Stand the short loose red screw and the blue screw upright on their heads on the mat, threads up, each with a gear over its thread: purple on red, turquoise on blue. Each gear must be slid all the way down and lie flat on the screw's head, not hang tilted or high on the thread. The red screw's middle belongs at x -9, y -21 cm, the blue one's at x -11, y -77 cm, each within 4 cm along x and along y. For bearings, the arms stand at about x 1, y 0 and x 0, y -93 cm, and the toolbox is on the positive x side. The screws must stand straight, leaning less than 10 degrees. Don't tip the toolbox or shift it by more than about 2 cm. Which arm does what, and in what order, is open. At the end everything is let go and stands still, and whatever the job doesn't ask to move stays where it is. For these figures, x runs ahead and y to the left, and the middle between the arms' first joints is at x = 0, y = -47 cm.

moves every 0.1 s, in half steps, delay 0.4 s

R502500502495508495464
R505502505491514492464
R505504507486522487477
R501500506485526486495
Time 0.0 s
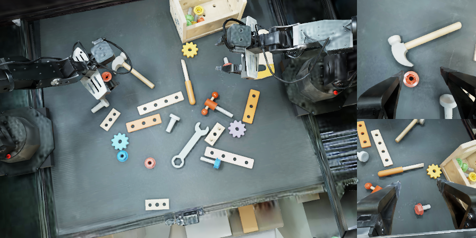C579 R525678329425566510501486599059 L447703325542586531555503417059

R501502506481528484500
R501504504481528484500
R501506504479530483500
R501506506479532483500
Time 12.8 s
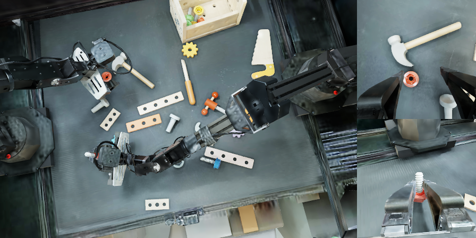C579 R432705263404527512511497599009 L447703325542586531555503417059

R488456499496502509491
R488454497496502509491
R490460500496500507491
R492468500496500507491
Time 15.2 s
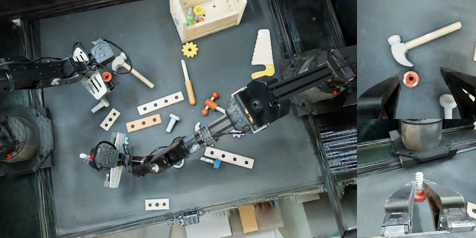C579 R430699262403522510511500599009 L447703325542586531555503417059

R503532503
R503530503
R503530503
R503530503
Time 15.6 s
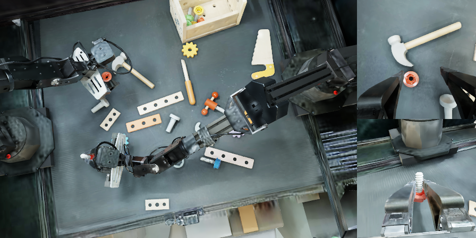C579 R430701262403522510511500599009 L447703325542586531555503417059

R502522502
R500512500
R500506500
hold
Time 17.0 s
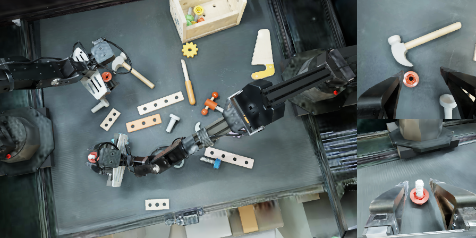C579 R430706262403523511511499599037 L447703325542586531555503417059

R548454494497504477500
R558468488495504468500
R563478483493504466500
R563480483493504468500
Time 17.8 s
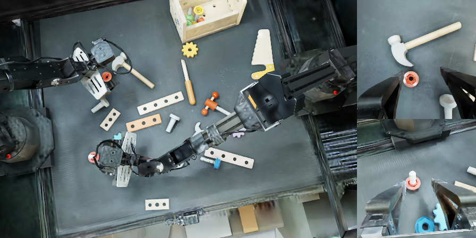C579 R440702264411542515516497599041 L447703325542586531555503417059

R574488487492506459500
R579488484491506457500
R581488483489506455500
R579482482489506457483
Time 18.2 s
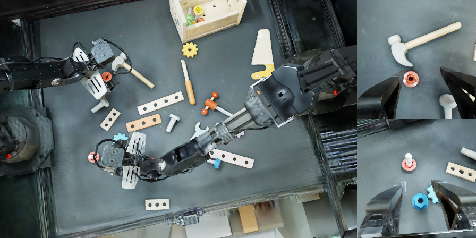C579 R449702263422560517519496598041 L447703325542586531555503417059

R576476480489506457483
R576476480489506457489
R576478480489506457500
R575480483490506459500
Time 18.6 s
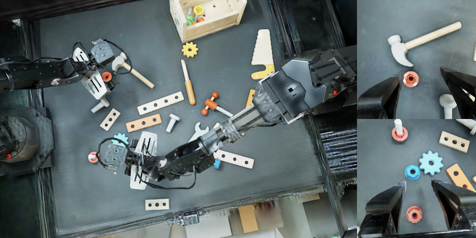C579 R463704263443580519522493597038 L447703325542586531555503417059

R575480485490506459500
R574480487491506457500
R572482491491506457500
R573488493491506455500
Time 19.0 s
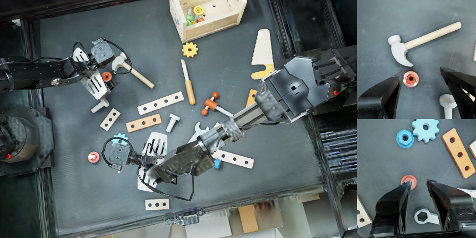C579 R476703262469594518525490596024 L447703325542586531555503417059

R573498495492508453500
R574504498492508453500
R574506498494506452500
R573504495494506454500
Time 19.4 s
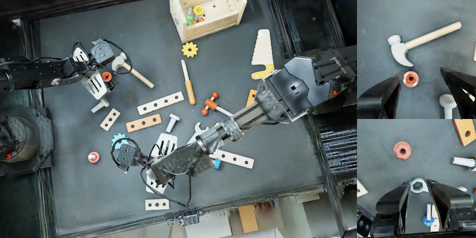C579 R490701259496599514526487596024 L447703325542586531555503417059

R568506496493506458500
R550506496493504468500
R541508499496504472500
R541510501497504475500
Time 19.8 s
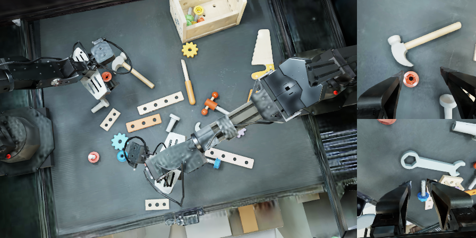C579 R503700259523597511527483595024 L447703325542586531555503417059

R537510500497504477500
R532510503496504481500
R526512504498502483500
R522516503499502487500
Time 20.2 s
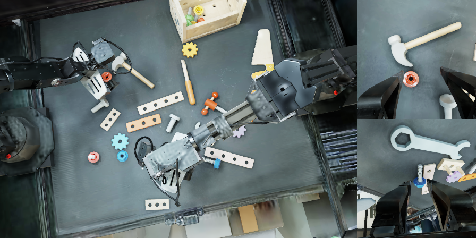C579 R511700258541591507526481595024 L447703325542586531555503417059

R520518502498502489500
R520520504500502492500
R520522504500502492500
R516518503499502494500
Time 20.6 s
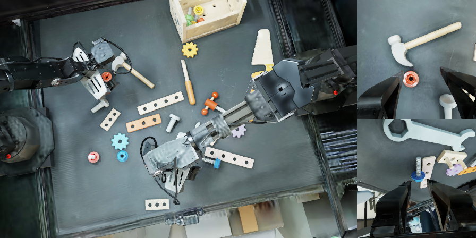C579 R515700258548587505526480595024 L447703325542586531555503417059

R512512503499500494500
R508508502
R508506502
R508508502
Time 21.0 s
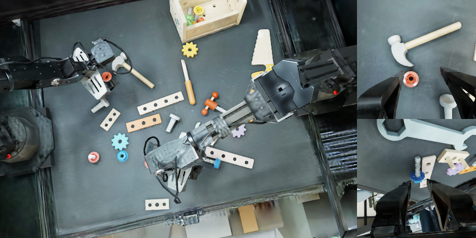C579 R517702258551586505526479594024 L447703325542586531555503417059

R506508501
R506506501
R504506501
R502502500
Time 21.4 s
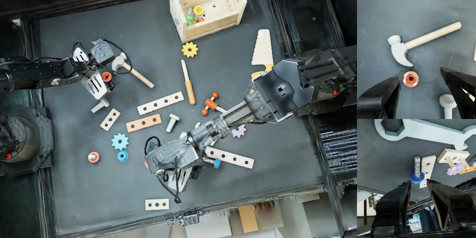C579 R517703258551586505526479594024 L447703325542586531555503417059

R500502502
hold
hold
hold
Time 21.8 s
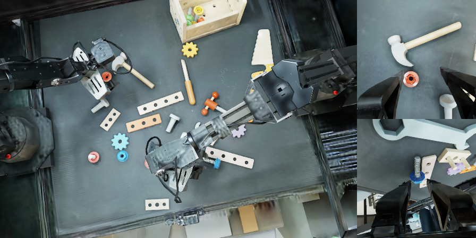C579 R518703258553585505526479594024 L447703325542586531555503417059

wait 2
R510516500498502500500
R516526501
R516526501
R510516500
R509510498499502504500
R507506497
R505502497
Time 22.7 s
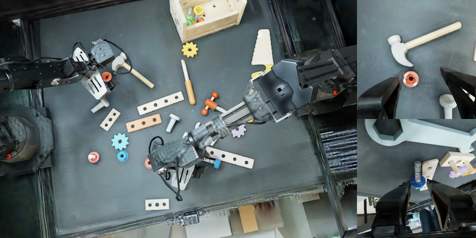C579 R520708259554584504526478594024 L447703325542586531555503417059

R503498497
R503494497
R501494496
R503498495
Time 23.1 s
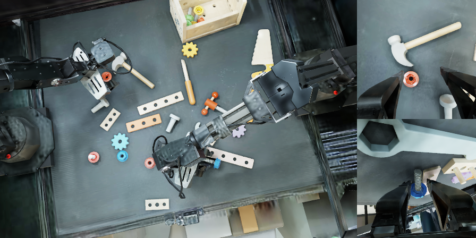C579 R522712260554584504527478594024 L447703325542586531555503417059

R503498497
R501496496
R503498497
R503496495
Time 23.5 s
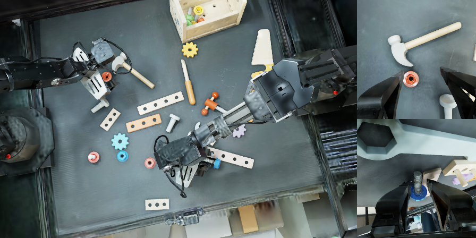C579 R523713260554584504528478594024 L447703325542586531555503417059

R503496497
R501498496
R501496496
R501496496
R501498496
R503498497
R501496496
R503498497
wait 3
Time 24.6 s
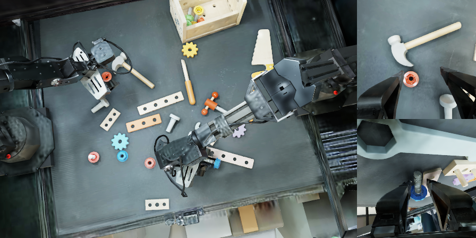C579 R523713260553585503528479594024 L447703325542586531555503417059

hold
R500498502500500500476
R498498502500500500476
R498498502500500500488
R498498502500500500491
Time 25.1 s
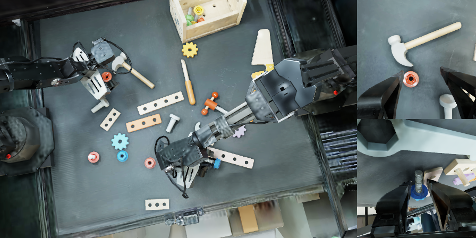C579 R523713259553585504527479594024 L447703325542586531555503417059

R498496500500500500491
R500494500500500500491
R502472500
R505452497501502504491
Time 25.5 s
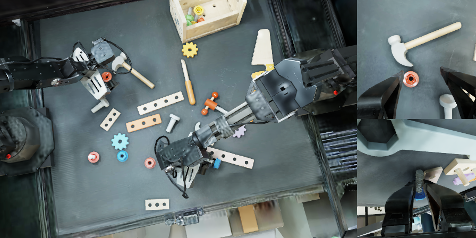C579 R523713259553585503527479594009 L447703325542586531555503417059

R530444494514504509491
R555452489526504512491
R552470489523502507491
R559480490525500509491
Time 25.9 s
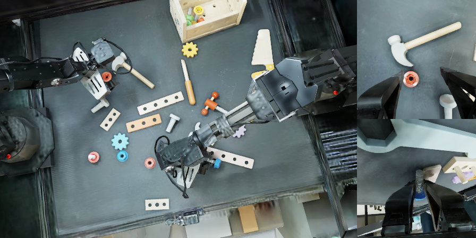C579 R523711259553585504527479594009 L447703325542586531555503417059

R566486500532504511491
R549490502525504509491
R553492501526502512491
R559492509533506517491
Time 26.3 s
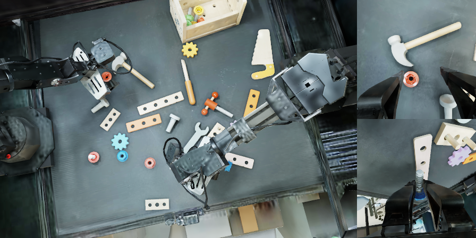C579 R531703257548587513531469590009 L447703325542586531555503417059

R571494513538504523491
R575496512538502524491
R570498517535502526491
R564500526535502528491
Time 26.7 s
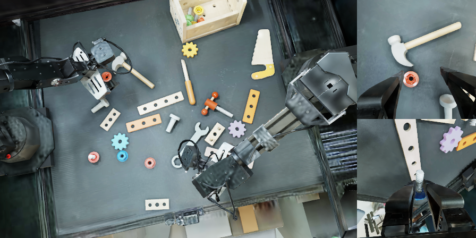C579 R541701258543586527536457583009 L447703325542586531555503417059

R557502531532500531491
R557502531532498533491
R550504533529498535491
R548506535529498537491
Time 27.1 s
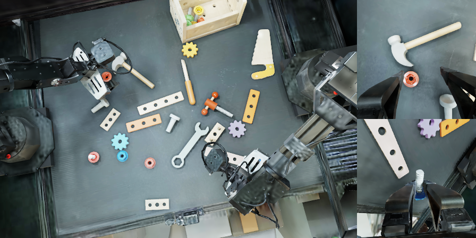C579 R554700259530584545545446571009 L447703325542586531555503417059

R541506537525496538491
R537508539525494538491
R531508537522492540491
R527508538520492541491
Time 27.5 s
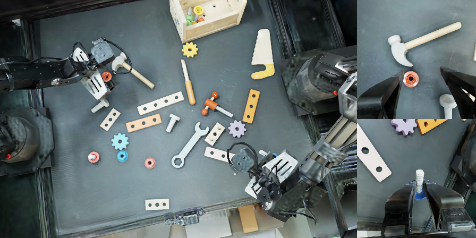C579 R563699264513580559557445561009 L447703325542586531555503417059

R523508538517490543491
R519508537515490542491
R514510538514488542491
R512510537512486541491
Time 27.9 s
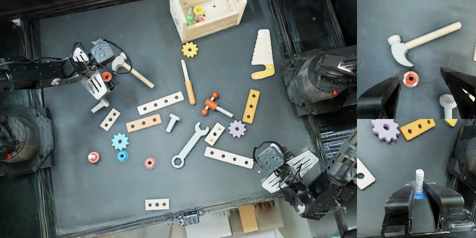C579 R570699269493572569568453557009 L447703325542586531555503417059

R507510532510484541491
R506512530509482543491
R502514529507480542491
R502516529510478541491
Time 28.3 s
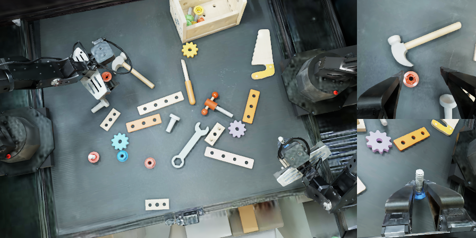C579 R574700274471563572575469558009 L447703325542586531555503417059

R498516526510478537491
R497516524509478533491
R496512520509486522491
R497514516510492512491
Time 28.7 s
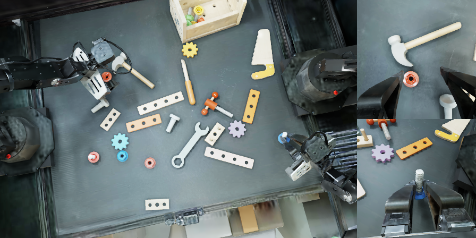C579 R576701278449552568575489565009 L447703325542586531555503417059

R495518515510496508491
R495522515510498508491
R497520516511498506491
R497512514509498504491
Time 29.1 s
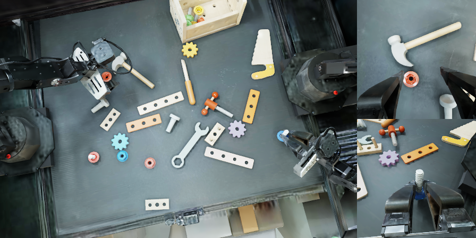C579 R576702279434543562569500573009 L447703325542586531555503417059

R495506513507498504491
R496506511507498504491
R497506514508500502491
R497506514508500502491
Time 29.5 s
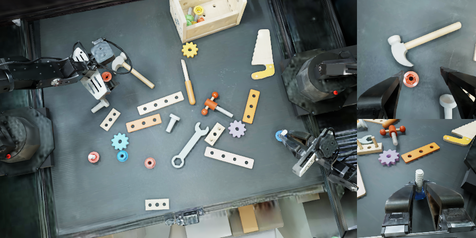C579 R576704279432540562568501574009 L447703325542586531555503417059

R497504512508500502491
R498502508
R499500504
hold
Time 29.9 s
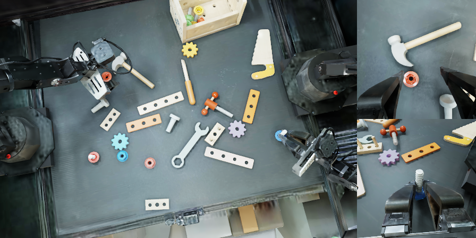C579 R576705280432539562567501574009 L447703325542586531555503417059

hold
hold
hold
R500504500
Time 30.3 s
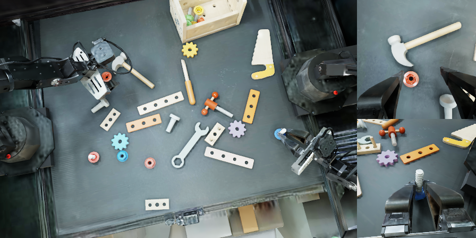C579 R575705281431537562567499574009 L447703325542586531555503417059

R500506500
R500506500500500500533
R500506498498500500533
R500504498498500500526
R500504500498500500507
R503482497
R506462493
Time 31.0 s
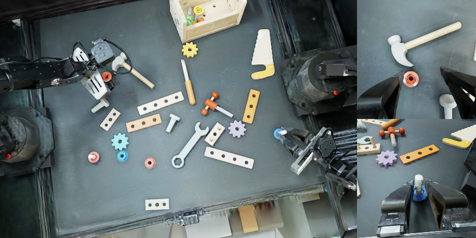C579 R575706281431537563567499574025 L447703325542586531555503417059

R506444491494500499500
R506438491488498497500
R494444490478496499500
R481452492473494500500
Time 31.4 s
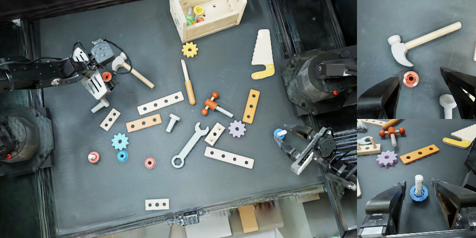C579 R575705281431537563567500574041 L447703325542586531555503417059

R455460488471486502500
R432466485470482506500
R441476487476486505500
R437486488484484507500
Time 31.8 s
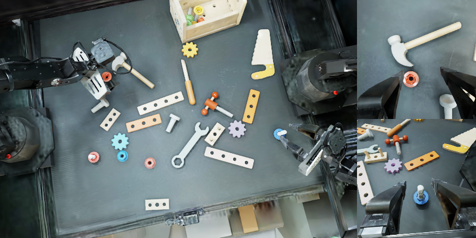C579 R575695280430542558566506575041 L447703325542586531555503417059

R427492486490478510500
R419496487492476510500
R415500488494472509518
R415504486498466508518
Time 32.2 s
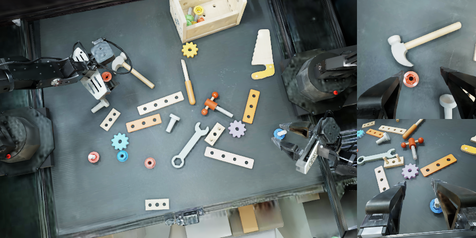C579 R566690278424547544558519579041 L447703325542586531555503417059

R433504490501472506511
R441510491503470503500
R438516493506464501500
R443522498509460496500
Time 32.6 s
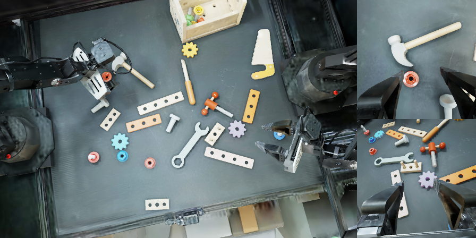C579 R553690276415544530543525587052 L447703325542586531555503417059

R450526504510458494500
R468530505512458490500
R481532510513458488500
R499534516514460485500
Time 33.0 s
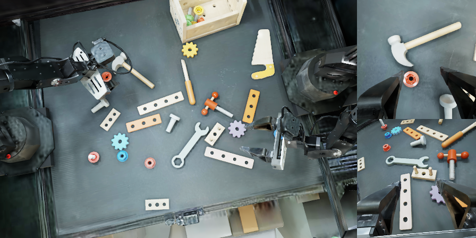C579 R543692275410542513524523594058 L447703325542586531555503417059

R508534520514462483500
R507524516509476488500
R508520512508482491500
R510518512508486491500
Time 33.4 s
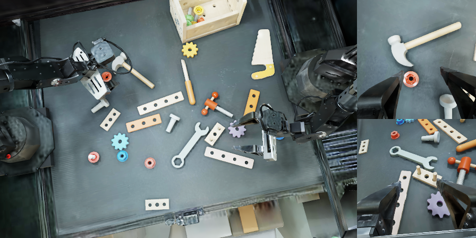C579 R538698276412547494501514599058 L447703325542586531555503417059

R512516513508488491500
R509514514506492493500
R506510511505492495500
R504512511503496497500
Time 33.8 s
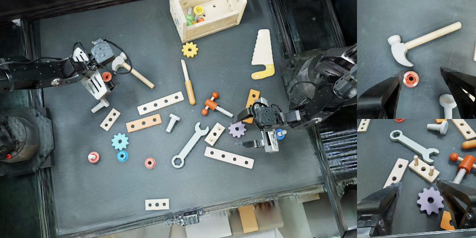C579 R540702279418555483485509599058 L447703325542586531555503417059

R502514511
R502514509
R500512510502500498500
R498510508
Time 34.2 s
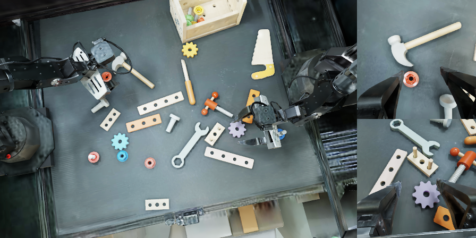C579 R542705280421558480479506598058 L447703325542586531555503417059

R496506507
R496504507
R499504506
R497502505
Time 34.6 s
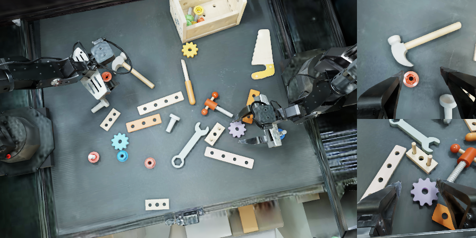C579 R542707281422559479478506597058 L447703325542586531555503417059

R497502505
R497502503
hold
hold
hold
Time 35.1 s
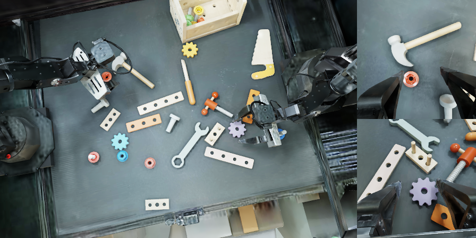C579 R542707281422559479478505597058 L447703325542586531555503417059

hold
R503510505502500498500
R505518507505498497500
R505516507
R506514510505500497500
R507514508507500497500
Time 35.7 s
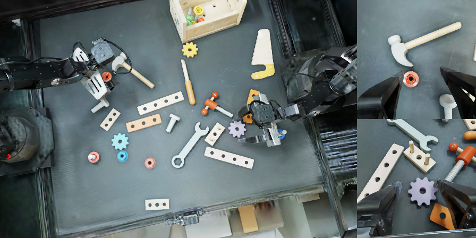C579 R542708282422560480479505598058 L447703325542586531555503417059

R508516510507498497500
R509516508507498497500
R507512508505498497500
R507510506
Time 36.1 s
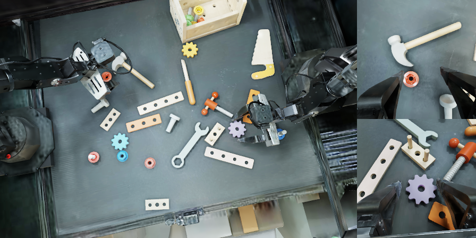C579 R543710283423562481479503598058 L447703325542586531555503417059

R505506505
R503504505
R505504505
R505502505
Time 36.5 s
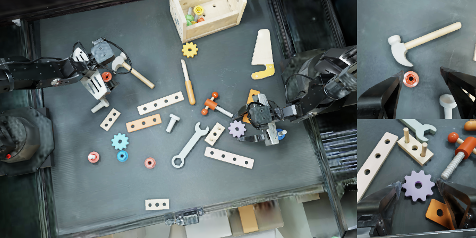C579 R543713284425563483479501598058 L447703325542586531555503417059

R505502505
R505502505
R505504505
R505502503
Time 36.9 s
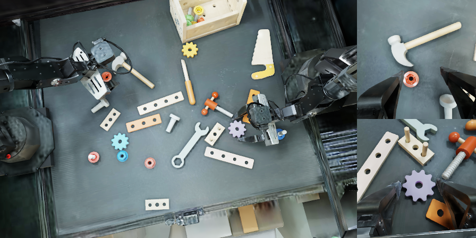C579 R543713284425563482478501598058 L447703325542586531555503417059

R503502505
R503502503
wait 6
R502500502502500498483
R502498500502500498483
R500498500502500500489
R498496498500500502490
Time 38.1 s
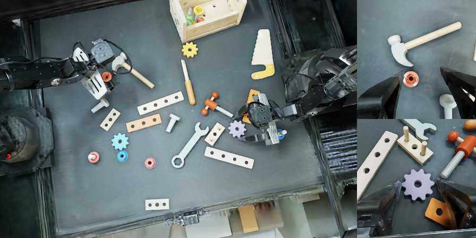C579 R544713284425563483478501598058 L447703325542586531555503417059

R497486495500498502490
R499478496
R490458492494500507490
R478438487487504512490
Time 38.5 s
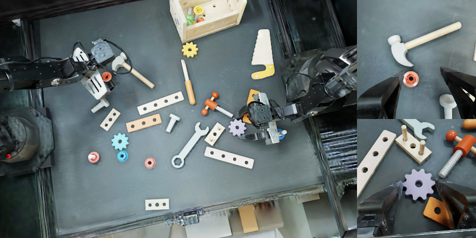C579 R544713285425564484479500598053 L447703325542586531555503417059

R450426483490510516490
R423420477496514520490
R408426472500518518490
R405434474501520515490
